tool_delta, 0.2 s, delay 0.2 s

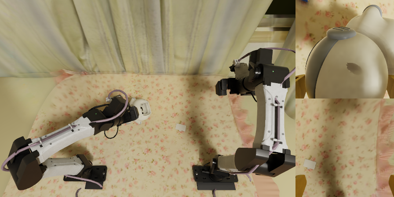R 352 579 446, -2 88 47, 100 1 3, 94. L -116 738 417, 24 77 59, 93 -36 10, 87. Camera 877, -1 82 57, 100 1 0

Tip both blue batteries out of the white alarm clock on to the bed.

R500500500 L458503507485492456460
